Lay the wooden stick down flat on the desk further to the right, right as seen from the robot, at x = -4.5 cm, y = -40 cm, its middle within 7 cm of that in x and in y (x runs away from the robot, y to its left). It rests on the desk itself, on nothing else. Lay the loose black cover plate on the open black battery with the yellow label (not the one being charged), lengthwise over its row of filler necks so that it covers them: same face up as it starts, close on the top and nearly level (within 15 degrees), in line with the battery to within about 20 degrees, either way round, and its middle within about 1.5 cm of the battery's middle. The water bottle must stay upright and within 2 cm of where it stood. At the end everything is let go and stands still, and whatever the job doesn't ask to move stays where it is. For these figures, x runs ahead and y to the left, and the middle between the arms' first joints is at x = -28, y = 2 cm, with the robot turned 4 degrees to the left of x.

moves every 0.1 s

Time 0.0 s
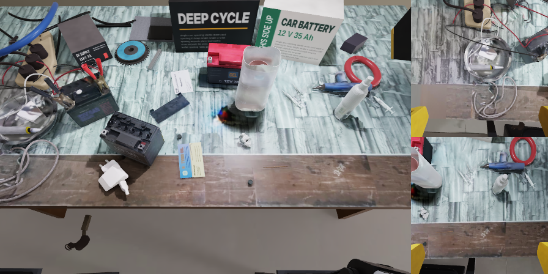C561 R571552313499587550600500501094 L379551310496587550600503503094

R495509499499506501495 L514506503499503500500
R490519498498512502495 L527511507498506501500
R490517497499513502500 L526510507498505501500
R492513495501515501494 L526509509499504502500
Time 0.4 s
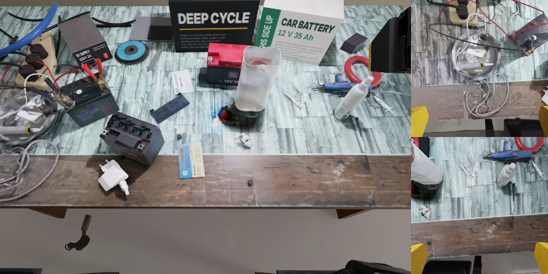C561 R568559312500589545600502495088 L387554311500588547600503495094

R492511495502517501494 L529511511499504502500
R490515495501518501500 L535514513498505502500
R495509497502515500500 L523510510
R496510497502516500495 L522510510499502502494
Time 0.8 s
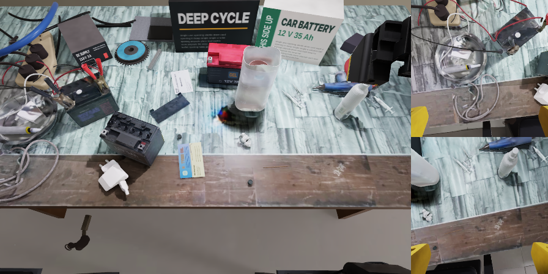C561 R564565311505590543598503481083 L398559314502590544599504487093

R495511497502517500495 L527510511500503502494
R492515496501518501500 L535514512499506502500
R495509497502515501500 L524511509499503502500
R496509498503515501494 L524511510499503502500
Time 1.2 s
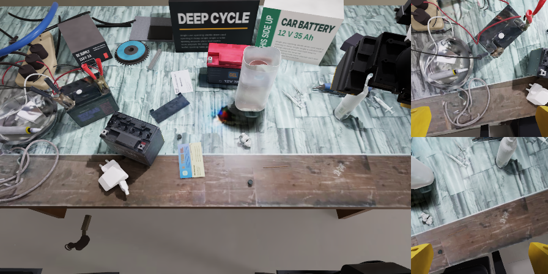C561 R562571310510591540595503468078 L408563317504591541598505480089

R494511498503516501494 L528510511500504502500
R491516497502518501500 L536513513499506502500
R495509498503515500500 L525509510499503501500
R496509499503516500494 L526508511500503501495
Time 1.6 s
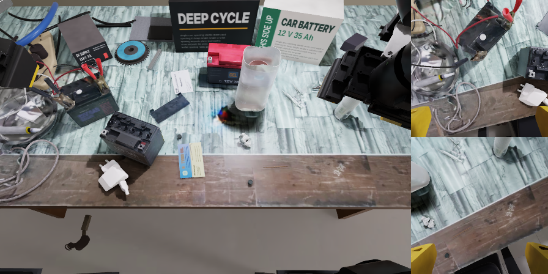C561 R559576308514592537590504456072 L417569319505593536596506473088

R494512500502516500494 L530505514502504501495
R492517499501517501500 L539507516501507501500
R495513500501514500500 L528502514502504500500
R496513500501515500495 L528499515503504499500
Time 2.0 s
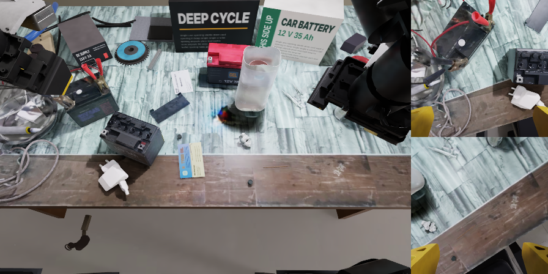C561 R556581307517593533583505445067 L427575321505595531594506465084

R494515501501516500495 L533498516504505499500
R492519500501517500500 L542501518503507499500
R495514501501514500500 L531500514503505500500
R496512501502515500494 L530501515502504499495
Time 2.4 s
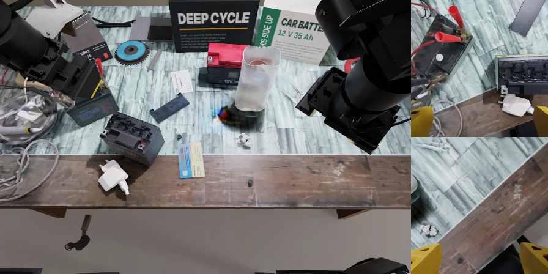C561 R554587306520594529575505434062 L437579324506596529591506458083

R495513501502515500494 L534500517503505499495
R492518500500517500500 L542504518502507499500
R495513501501513500500 L532502513502506499500
R495513501501514500495 L531504513502506499500
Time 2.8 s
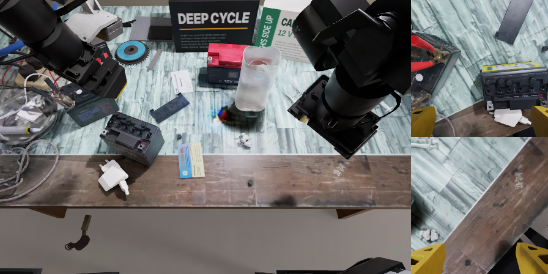C561 R551592305522594524565504424057 L447583328507596526588507453080

R495513501502514500495 L534504515502508499500
R493518500501515500500 L542509516500510499500
R496513500501512499500 L532507511500508499500
R494516500501513499494 L529511510499509499495
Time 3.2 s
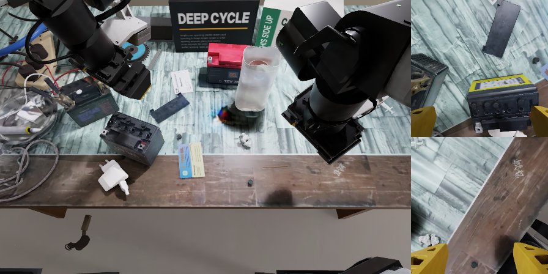C561 R549596304524595520555504416052 L456588332507597524584507447078

R492522500501514500494 L530512512499510498495
R489529499500515500500 L537517514499512498500
R493521498500512499500 L529514508499510499500
R493519498500513500495 L525518507498510499500
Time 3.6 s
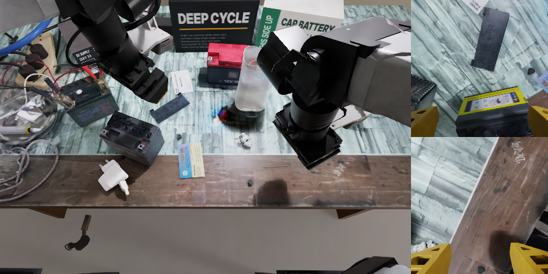C561 R547604304526595515544502410047 L464596335508598520580506440075

R492521499501514501495 L523520510499510498500
R491527499500516501500 L524527513499511498500
R493520498499512501500 L520521510499509498500
R493518498500512501494 L516522510500509498495
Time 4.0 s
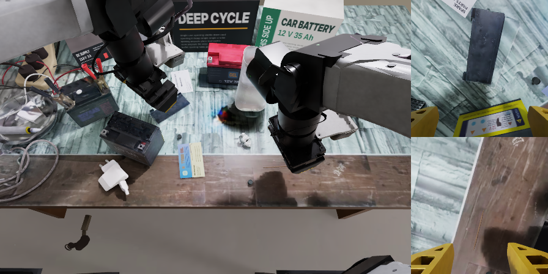C561 R545611303527596511531502405042 L467606338507599515575505434074

R493518499500512501494 L514520512501509497495
R493520497499512501500 L512522512500510497500
R494519497499511501500 L508526509498509498500
R495512498500508501500 L508519507499507498500
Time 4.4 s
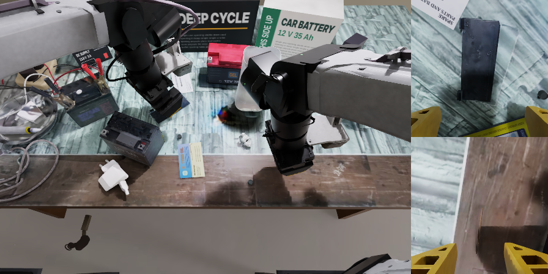C561 R543616302526596506520501402038 L470613340509599514569504428071

R495511498500508501495 L506514507500506498500
R495512499500507500495 L504512507500505498500
R495513498500507500500 L503514507499504499500
R496511498500506500500 L502516506498503499500
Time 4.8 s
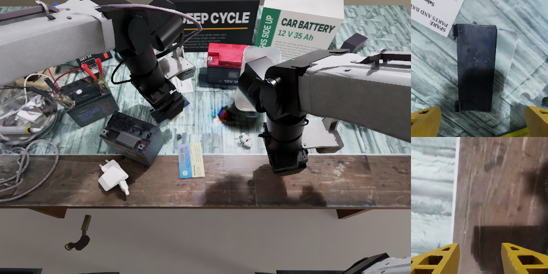C561 R542619302526597504513501401034 L471617340510599513566503425071

R496509498500505500500 L502514507499503499500
R496509499500505500500 L502510509500503498500
R496510498500505500500 L503508510500503497500
R496510498500504500500 L502508510500502497500
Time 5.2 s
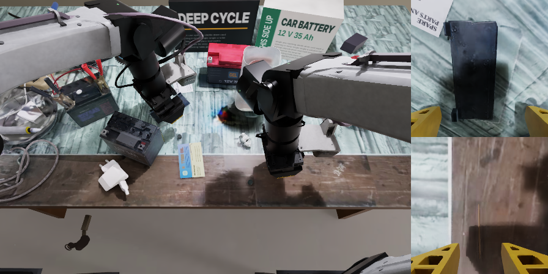C561 R542622302525597502508501400034 L471621340509599510564502423071

R497507498 L503506509500501497500
R498505499 L503502509501501497500
R498503499 L504499509501501497500
R498503499 L504499509502501497500
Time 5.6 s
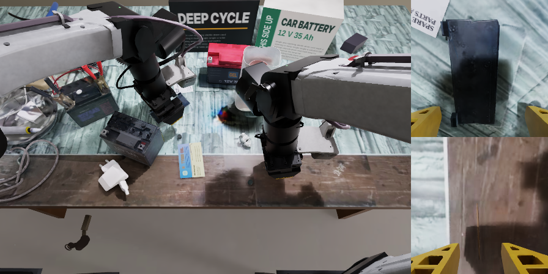C561 R541622302525597502506501400034 L471622340509599510564502423071

R499503499 L504499509502500497500
R499503499 L503498509502500497500
R499502499 L502498507
L502498505
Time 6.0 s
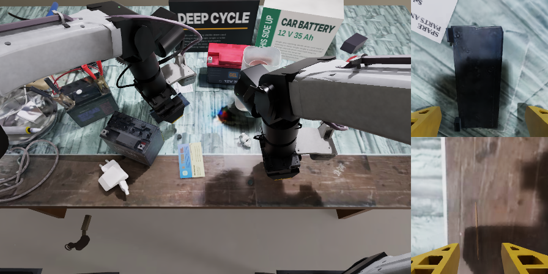C561 R541623301525597502506500400034 L471622342510599511564502423071

L502498503
L502499501
hold
hold
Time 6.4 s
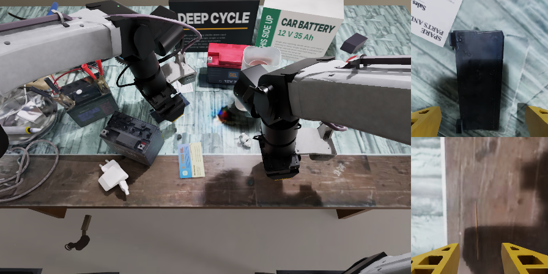C561 R541623301525597502506500400034 L471622343511599511564501423071

hold
R503506502 L503504504
R504513503 L506508508
R505515501 L505513506
R506514499 L502516502
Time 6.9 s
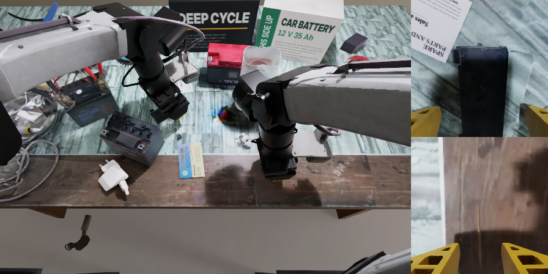C561 R541627302525597503506501400034 L473624345512599512564502423071

R505511499 L500513499
R504509500 L500510499
R504507500 L499508498
R504506500 L497510495
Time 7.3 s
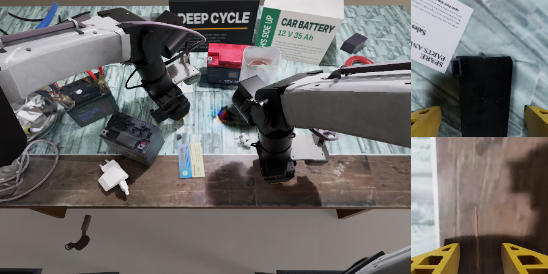C561 R541630302525597503506501400033 L474626347513598514564502423071

R504506500499500499495 L495510493497500502495
R504506499498500499495 L494511492496500503495
R504506499498500499490 L494510492496500502490
R503506499499500499490 L494509492497500502490
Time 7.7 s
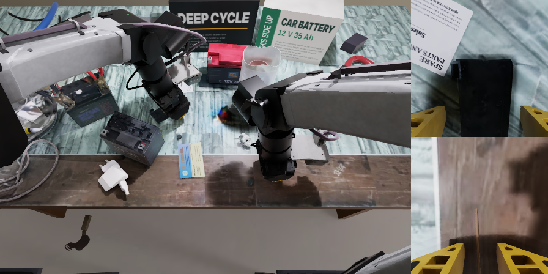C561 R541630302526597503506502400023 L474627347514598514564502423060

R504505499499500499490 L494508492497500502490
R504505499498500500490 L494508492497500503490
R504505500498500500491 L494507493497500503490
R503505500499500500493 L494507493497500503490
